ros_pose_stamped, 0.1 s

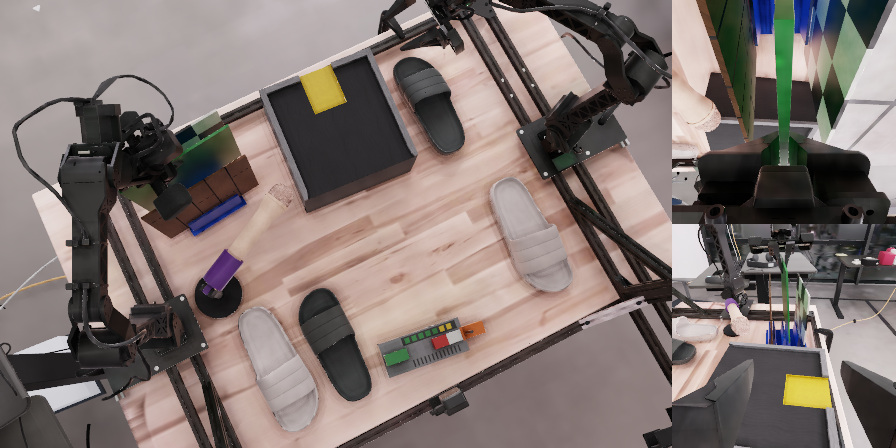R 264 -177 321, -4 96 -28, 100 4 0, 59. L 238 273 273, 12 -53 -84, 99 12 6, 5. Camera -164 170 1386, 16 -9 -98, -45 -89 1
right_pose: {position: {x: 0.2639, y: -0.1766, z: 0.3206}, orientation: {x: -0.553, y: -0.577, z: -0.416, w: 0.434}}
right_gripper: {position: 0.0592}
left_pose: {position: {x: 0.2382, y: 0.2726, z: 0.2727}, orientation: {x: 0.642, y: 0.713, z: -0.163, w: 0.229}}
left_gripper: {position: 0.0049}

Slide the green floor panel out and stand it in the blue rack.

right_gripper: {position: 0.0596}
left_pose: {position: {x: 0.2446, y: 0.2725, z: 0.2649}, orientation: {x: 0.644, y: 0.712, z: -0.174, w: 0.220}}
left_gripper: {position: 0.0000}
